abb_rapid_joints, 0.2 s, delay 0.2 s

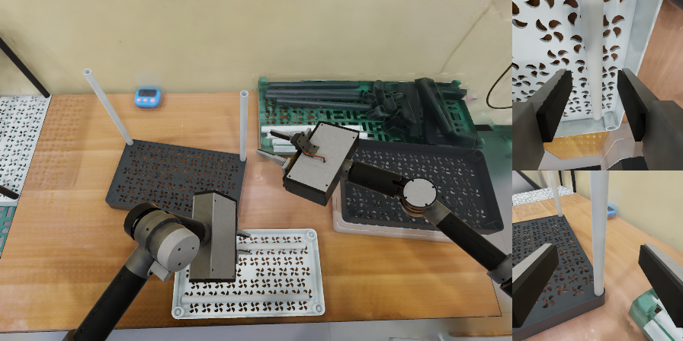R joints 133 -78 -147 -57 107 22 -71, 619 6 165, 52 79 -32, 84 -54 0, 49. L joints -92 -101 126 -93 -12 81 -123, 435 55 57, 9 -47 -88, 99 -1 11, 29. Camera 287 68 718, 44 -5 -90, -2 -100 5
T_ROB_R: MoveAbsJ [133.4,-77.9,-146.6,-56.7,107.2,22.5,-71.1], vmax, fine, tool0;
T_ROB_R: g_MoveTo 49.3;
T_ROB_L: MoveAbsJ [-92.2,-100.7,125.6,-93.3,-12.3,80.5,-122.7], vmax, fine, tool0;
T_ROB_L: g_MoveTo 28.7;

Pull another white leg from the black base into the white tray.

T_ROB_R: MoveAbsJ [132.6,-78.4,-144.4,-56.4,105.1,23.9,-71.0], vmax, fine, tool0;
T_ROB_R: g_MoveTo 50.2;
T_ROB_L: MoveAbsJ [-98.5,-92.6,131.6,-96.8,-13.1,82.5,-110.9], vmax, fine, tool0;
T_ROB_L: g_MoveTo 16.8;
